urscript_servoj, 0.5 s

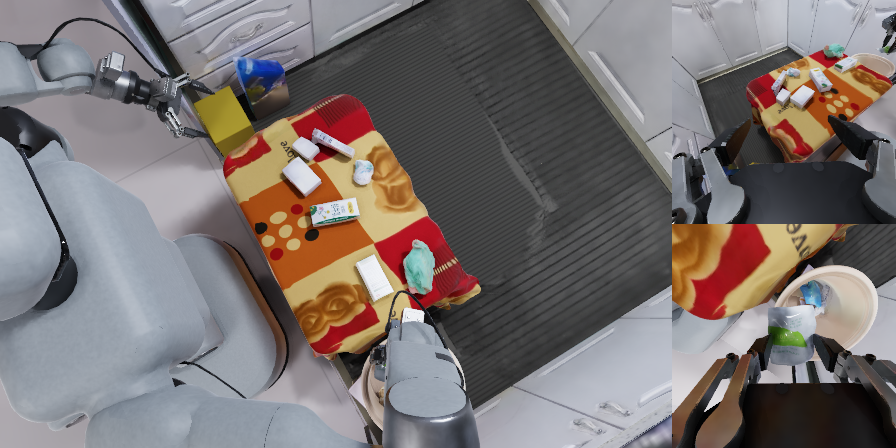R joints 53 61 -148 103 101 -25 -6, 327 -359 584, -13 -16 -98, 78 -62 0, 56. L joints 149 -46 -78 -126 -42 0 30, 252 330 728, 65 -43 -62, -55 -83 0, 100. Camera 269 -211 1700, 10 18 -98, 87 -50 0
servoj([0.9291, 1.0723, -2.5875, 1.8036, 1.7636, -0.4408, -0.1112]) # right
rq_move(113) # right
servoj([2.6004, -0.7991, -1.3631, -2.1978, -0.7363, 0.0000, 0.5317]) # left
rq_move(0) # left

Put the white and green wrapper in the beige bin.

servoj([0.8663, 0.9701, -2.6592, 1.6685, 1.6038, -0.3658, -0.2016]) # right
rq_move(140) # right
